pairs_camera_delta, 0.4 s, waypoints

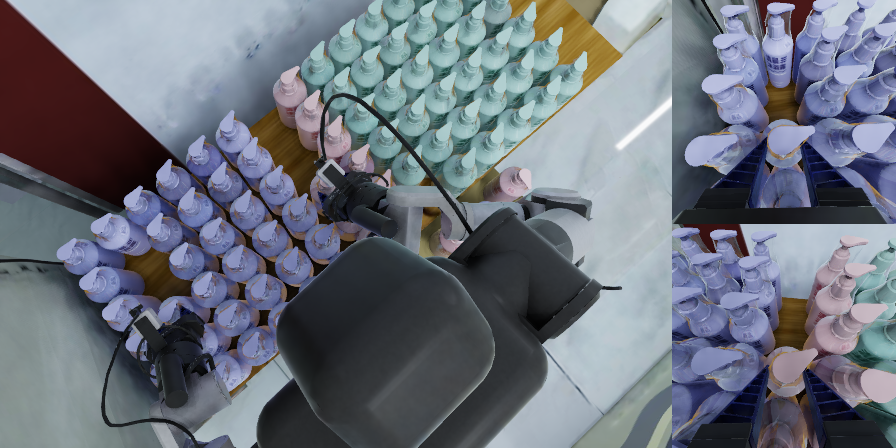R -19 -86 1073, -53 -32 79, 65 -75 14, 47. L -354 195 1028, -41 -42 81, 80 -59 10, 47. Camera 1230, 0 -17 -99

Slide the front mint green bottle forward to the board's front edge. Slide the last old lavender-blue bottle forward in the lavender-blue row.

R: position x=+7 y=+2 z=-7 rotation rx=+1.6 ry=-1.3 rz=+0.2 grip=+2 | L: position x=+4 y=+4 z=-10 rotation rx=+0.0 ry=-0.6 rz=+0.2 grip=+3
